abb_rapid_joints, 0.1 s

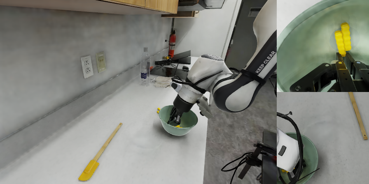R joints -24 26 24 -137 -32 177 1, 561 66 24, 28 12 -95, -44 90 -2, 10. Camera 362 540 456, 56 -68 -47, -77 -64 1
MoveAbsJ [-24.1,25.7,23.6,-136.6,-31.9,176.9,1.3], vmax, fine, tool0;
g_MoveTo 10.2;

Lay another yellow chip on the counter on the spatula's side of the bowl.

MoveAbsJ [-33.0,20.8,34.4,-138.6,-27.7,171.9,-1.2], vmax, fine, tool0;
g_MoveTo 0.0;
